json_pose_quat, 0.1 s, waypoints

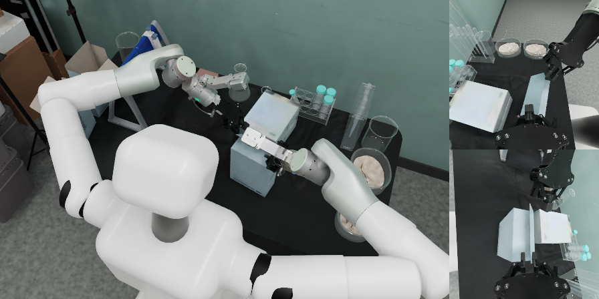R 395 -84 248, 45 51 -73, 88 -10 46, 13. L 445 17 267, 10 -76 -64, -99 -13 0, 0. Camera -250 -233 1255, 50 23 -83, 42 -91 0
{"right": {"position": [0.395, -0.084, 0.248], "rotation": [0.019, -0.648, -0.669, -0.364], "gripper": 0.013}, "left": {"position": [0.445, 0.017, 0.267], "rotation": [0.279, 0.683, -0.597, 0.316], "gripper": 0.000}}

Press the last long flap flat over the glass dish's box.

{"right": {"position": [0.393, -0.097, 0.266], "rotation": [0.003, -0.643, -0.666, -0.380], "gripper": 0.012}, "left": {"position": [0.451, 0.010, 0.259], "rotation": [0.280, 0.685, -0.594, 0.317]}}
